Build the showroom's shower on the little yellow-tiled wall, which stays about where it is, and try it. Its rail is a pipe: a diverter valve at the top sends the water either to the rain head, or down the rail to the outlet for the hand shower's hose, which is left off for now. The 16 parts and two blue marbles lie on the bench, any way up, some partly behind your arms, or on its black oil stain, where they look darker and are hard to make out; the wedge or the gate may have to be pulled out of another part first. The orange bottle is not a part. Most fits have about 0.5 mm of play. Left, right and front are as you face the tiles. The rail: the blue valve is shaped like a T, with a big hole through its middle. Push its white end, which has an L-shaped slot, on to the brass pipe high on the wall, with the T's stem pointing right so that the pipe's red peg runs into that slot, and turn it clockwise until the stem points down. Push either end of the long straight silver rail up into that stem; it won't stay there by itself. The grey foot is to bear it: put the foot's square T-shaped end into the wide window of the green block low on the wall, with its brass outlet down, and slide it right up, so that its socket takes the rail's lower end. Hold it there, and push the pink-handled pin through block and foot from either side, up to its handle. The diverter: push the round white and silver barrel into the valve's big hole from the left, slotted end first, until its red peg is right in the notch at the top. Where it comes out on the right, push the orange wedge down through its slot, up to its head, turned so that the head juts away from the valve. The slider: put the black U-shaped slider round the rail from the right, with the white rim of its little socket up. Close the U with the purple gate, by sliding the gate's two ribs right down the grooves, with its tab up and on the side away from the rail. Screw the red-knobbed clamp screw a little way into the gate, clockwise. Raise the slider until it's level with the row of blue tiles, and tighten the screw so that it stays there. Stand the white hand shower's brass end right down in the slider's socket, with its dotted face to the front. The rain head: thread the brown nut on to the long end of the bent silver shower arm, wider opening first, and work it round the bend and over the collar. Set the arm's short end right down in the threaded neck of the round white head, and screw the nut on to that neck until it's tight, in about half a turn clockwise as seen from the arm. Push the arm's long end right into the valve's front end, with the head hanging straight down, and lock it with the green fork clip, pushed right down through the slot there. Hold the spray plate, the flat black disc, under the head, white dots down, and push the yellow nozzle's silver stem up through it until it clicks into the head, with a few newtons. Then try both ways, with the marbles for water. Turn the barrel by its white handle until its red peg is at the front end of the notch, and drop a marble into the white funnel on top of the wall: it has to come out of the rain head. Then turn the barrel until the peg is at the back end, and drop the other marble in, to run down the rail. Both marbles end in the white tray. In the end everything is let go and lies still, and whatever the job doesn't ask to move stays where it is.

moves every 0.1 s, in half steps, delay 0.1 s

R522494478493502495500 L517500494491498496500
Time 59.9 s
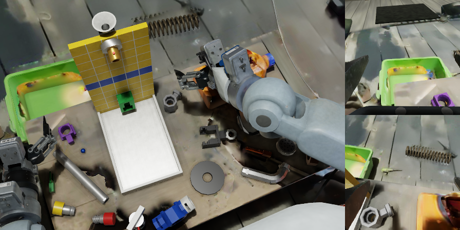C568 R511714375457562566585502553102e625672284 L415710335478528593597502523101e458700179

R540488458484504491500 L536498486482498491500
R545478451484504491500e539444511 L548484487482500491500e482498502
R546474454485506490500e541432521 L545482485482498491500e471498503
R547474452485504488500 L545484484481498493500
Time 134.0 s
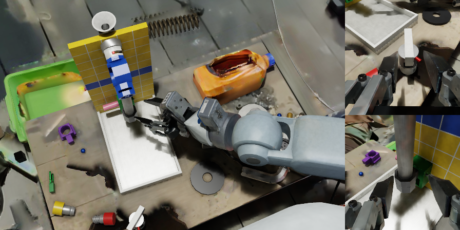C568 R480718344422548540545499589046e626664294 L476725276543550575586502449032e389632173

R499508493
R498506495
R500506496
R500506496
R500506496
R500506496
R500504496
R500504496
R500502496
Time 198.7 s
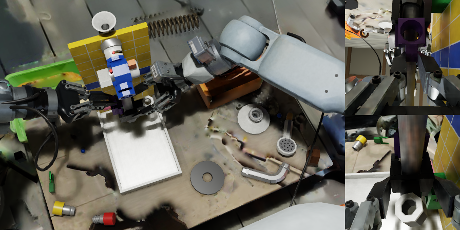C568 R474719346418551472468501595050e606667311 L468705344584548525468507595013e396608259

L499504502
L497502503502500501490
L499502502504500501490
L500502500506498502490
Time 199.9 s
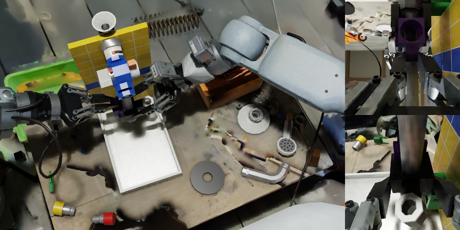C568 R474719346418551472468501595050e606667311 L469707343583548528468501595013e394611256

hold
L500508500
L500516500
L500518500502500501490
L501518498
L500518500e495522496
L500516500e494524493
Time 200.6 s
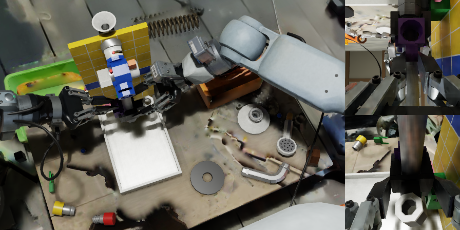C568 R474719346418551472468501595050e606667311 L469710343583548528468500595013e394612256

L500508500
L500506500
L500504500
hold
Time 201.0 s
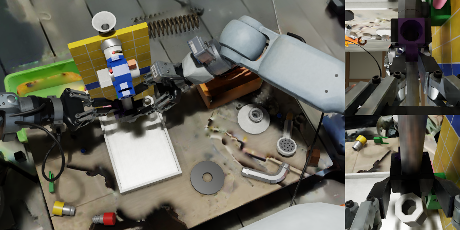C568 R474719346418551472468501595050e606667311 L469712343583548528468500595013e393615256

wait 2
L500502500500500500514
L500502500500500500513
L500502500500500500511
hold
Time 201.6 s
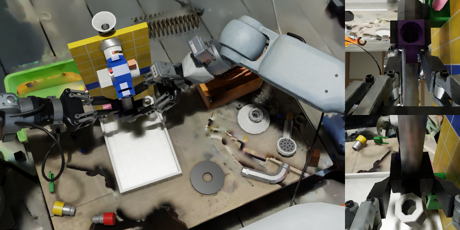C568 R474719346418551472468501595050e606667311 L468712343583548528468500595024e393615256

hold
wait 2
L482488491
L459476484
L454480475499502508523
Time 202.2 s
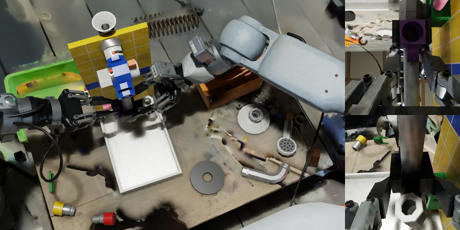C568 R474719346418551472468501595050e606667311 L466711342583548528468500595025e392614254

L463492468498502516523
L486506454495506524516e488462470
L494518444493508529500e491458473
L509520439492508531500
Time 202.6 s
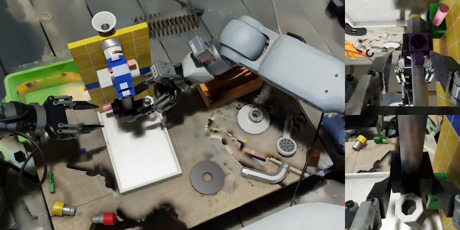C568 R474719346418551472468501595050e606667311 L459712335576561524471498596047e390608249

L513522436493508534500
L516524433492510536500
L518526432490512535500
L521524431492512536500
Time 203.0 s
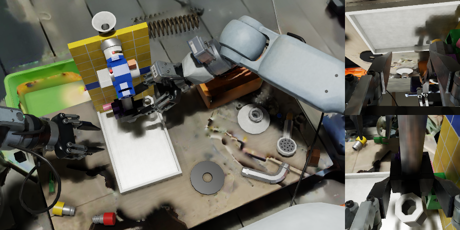C568 R474719346418551472468501595050e606667311 L460718323558579517477496597048e391598247

L517526429492510536500
L519526426493512534500
L516526427493512534500e526476527
L515526424492510536500
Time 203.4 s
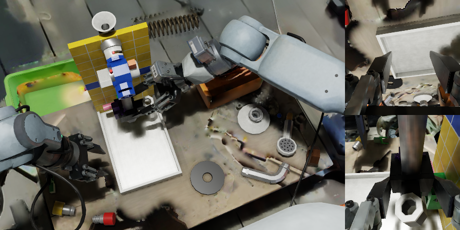C568 R474719346418551472468501595050e606667311 L462724310536593510484496599048e397590252

L517524425495512535500
L515512452497510518500
L511512455495508517500
L503516456497506525500
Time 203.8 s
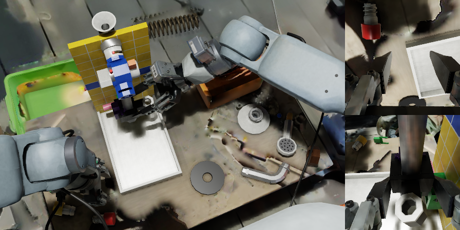C568 R474719346418551472468501595050e606667311 L463729299516599505491496599048e403587259

L514514448494508521500
L510512454496506516500e557478546
L505510465497506514500e562472544
L497508469497506514500
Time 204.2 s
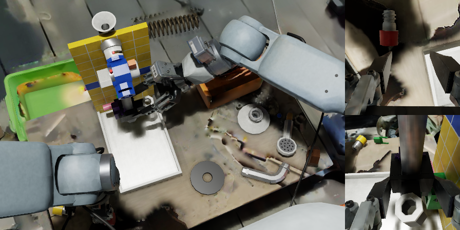C568 R474719346418551472468501595050e606667311 L464732291502600503495497600048e411586268

L498506478498504510500
L503506477497502507500e538488524
L503504482498502506500e542482523
L499502487500504506500
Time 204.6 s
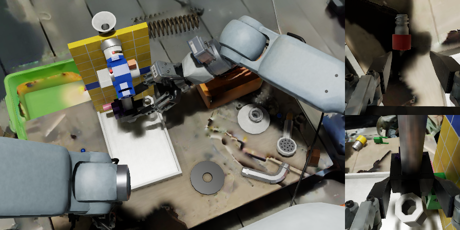C568 R474719346418551472468501595050e606667311 L464733287496600501497498600048e419584273

L498502484499502508500
L501504481497502507500
L503502486e527492513
L503500493e520490508
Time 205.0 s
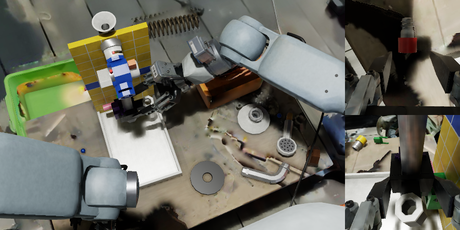C568 R474719346418551472468501595050e606667311 L464734285491600501499499600048e423583276

hold
hold
hold
hold
hold
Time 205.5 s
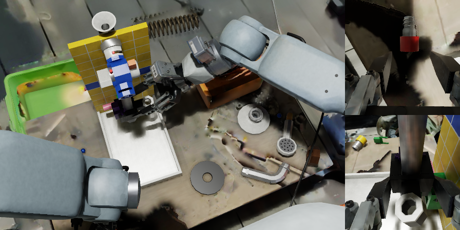C568 R474719346418551472468501595050e606667311 L464734284491600501499499600048e425582277

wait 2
L497516501
L496532500
L496538500
L497536501
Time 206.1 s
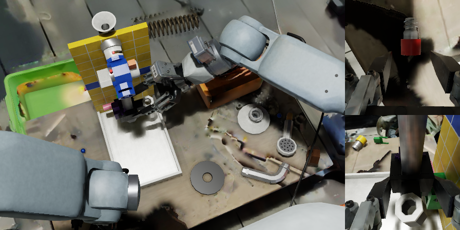C568 R474719346418551472468501595050e606667311 L464737284490600501499499600048e425585278

L499530504
L499524502
L499516504
L499512502
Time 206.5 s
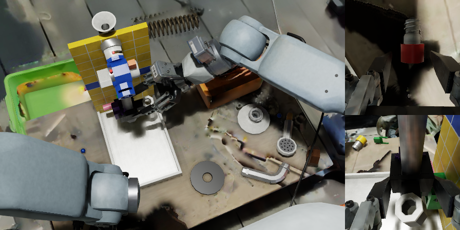C568 R474719346418551472468501595050e606667311 L463743284490600500499499600048e425589280

L500506504500502500460
L501504503500502500460
L501502503500500500463
L499502502500500500473
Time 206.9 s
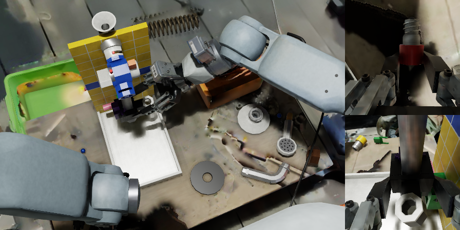C568 R474719346418551472468501595050e606667311 L463743284490600500500500600027e426590281

L501502503500500500473
L501502503500500500473
L501486503
L499468502
L501460503
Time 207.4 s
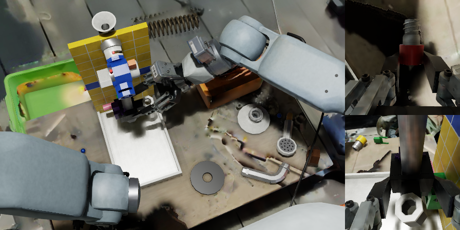C568 R474719346418551472468501595050e606667311 L463742284490599500500500600027e426589280

L502464501
L502474501
L500482500
L500492500
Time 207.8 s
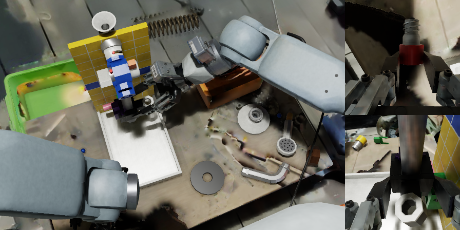C568 R474719346418551472468501595050e606667311 L463736284490599500500500600027e426583278

hold
hold
hold
L504500506503484493490
L506498511505470487490
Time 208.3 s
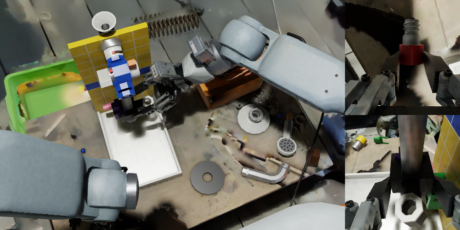C568 R474719346418551472468501595050e606667311 L463735285491600501498499600027e425583276

L506500513506464485490
L509500516506464485490e471502480
L507500516505464487490e483498484
L500498522504466489490
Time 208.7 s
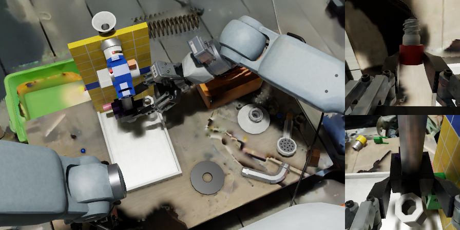C568 R474719346418551472468501595050e606667311 L465735286501600503472497596027e416585271

L500498522505464487490
L502498522506464485490
L505498519506464485490e480502481
L503498519505464487490e485500483
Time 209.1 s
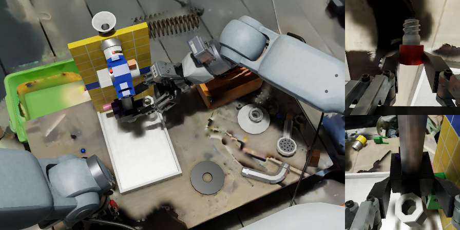C568 R474719346418551472468501595050e606667311 L465734290509599507448499585027e409586266

L499498519504466489490
L501496520505464487490
L503496519503464486490
L504496517503466486490
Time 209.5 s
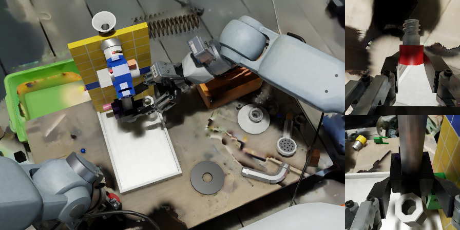C568 R474719346418551472468501595050e606667311 L466733294515598514427502569027e404588261

L501496520503466486490
L501494520503464486490
L500494522503464486490
L499494519503464486490
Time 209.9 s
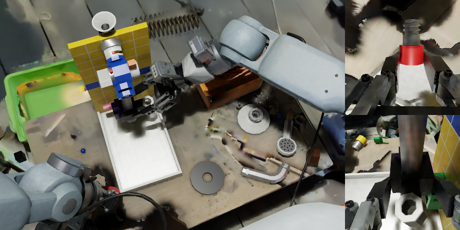C568 R474719346418551472468501595050e606667311 L466732298520596520412508548027e398592255

L498494521501464486490
L498494521501466486490
L496494526503464486490
L494494526501464487490e476530469
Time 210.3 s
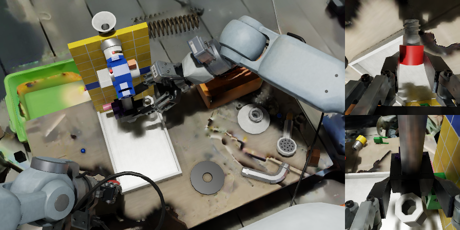C568 R474719346418551472468501595050e606667311 L466731302524593527404518524027e393596250

L492492525501464487490e478530470
L493492529501464486490
L492492527501464486490
L491494529501464487490
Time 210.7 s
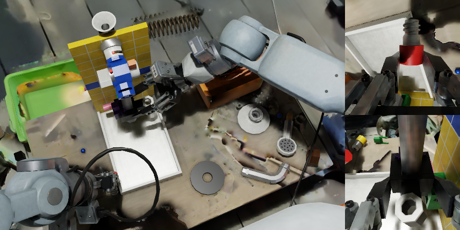C568 R474719346418551472468501595050e606667311 L465729307525591534404528498027e389601244

L491494529501464487490
L491492529501464487490
L489494528499464487490
L491494529499464487490
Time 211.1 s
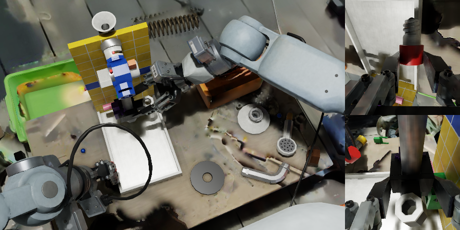C568 R474719346418551472468501595050e606667311 L463727312524588540411537473027e387605241

L486492529501464487490e488530480
L488492530501464486490e488532480
L489494528500462485490
L489494528499464487490
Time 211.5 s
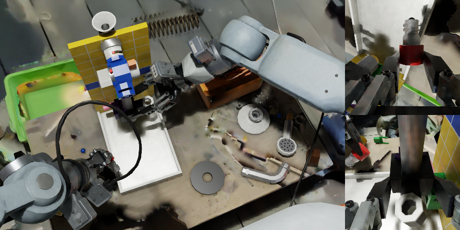C568 R474719346418551472468501595050e606667311 L461725317522586546425545451027e385610238

L487492527499466487490
L485492526500464485490
L484492528500464485490
L487494527500464485490
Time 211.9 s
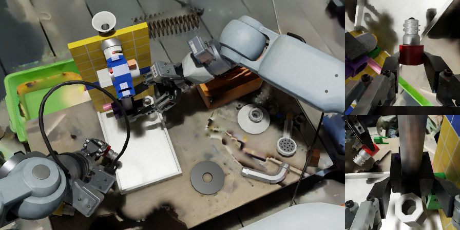C568 R474719346418551472468501595050e606667311 L459724322519584550446552434027e384614237

L486492529500464485490
L487492527500466485490
L486492529501466486490e496536488
L484492528500464483490e496540488
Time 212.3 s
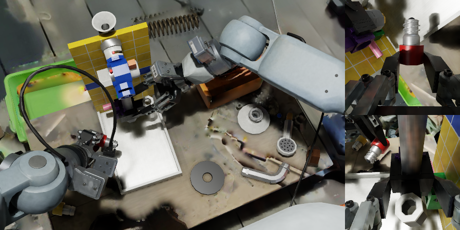C568 R474719346418551472468501595050e606667311 L457722327515583554470556423027e384618236

L487494527498464482490
L486492531500466483490
L491494529501468486490
L492496525501472487490
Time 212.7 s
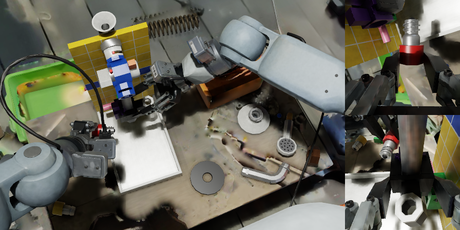C568 R474719346418551472468501595050e606667311 L455720333511581557498558418027e384625235

L496496520500480489490
L495496517499482491490
L497498518501484492490
L497496518501484492490
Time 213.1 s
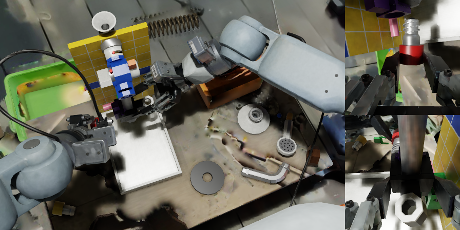C568 R474719346418551472468501595050e606667311 L455719336509581558516557419027e384627236

L493498512500488496490e509458532
L492498514500492500490e507466524
L495500513501492498490
L494500509501494498490
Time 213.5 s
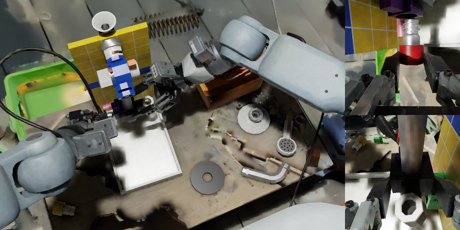C568 R474719346418551472468501595050e606667311 L455719338508580559525556421027e386621241

L495500502e502492505
Le502492505
hold
hold
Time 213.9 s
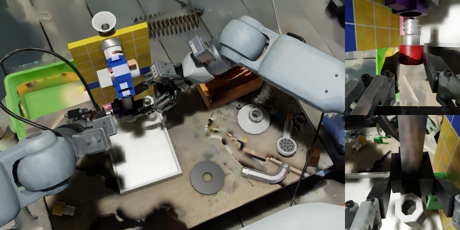C568 R474719346418551472468501595050e606667311 L454719339507580559527556421027e386620242

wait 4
L500502504
L502502505
L505502504
L506502502e509474521
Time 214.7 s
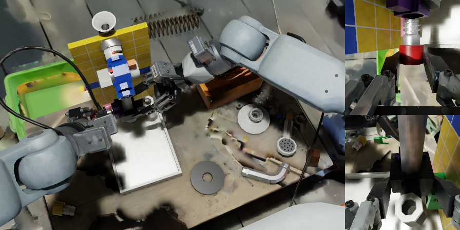C568 R474719346418551472468501595050e606667311 L454719340507580559527556421027e386619243

L506500500e511466526
L502498501
L507500503
L514502503
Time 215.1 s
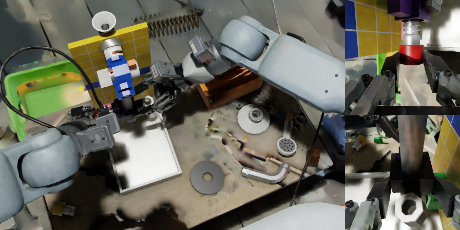C568 R474719346418551472468501595050e606667311 L456719340507580559527556421027e388615246

L511502504e516472530
L511502504e519462533
L514500508
L515498506
